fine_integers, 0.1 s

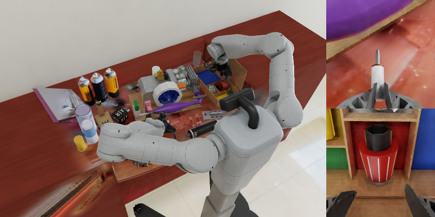R 486 -342 100, -1 -34 -94, 100 -2 0, 53. L 391 101 36, 46 -54 -70, -77 -64 -1, 11. Camera -363 525 1178, 57 -31 -76, -48 -88 0
48591,-34179,10004,20559,20102,-3665,5319,39073,10054,3602,23871,-11168,10025,1088

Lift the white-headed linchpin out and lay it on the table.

48593,-34164,10015,20558,20099,-3666,5293,39131,10159,2478,23891,-11158,10030,0
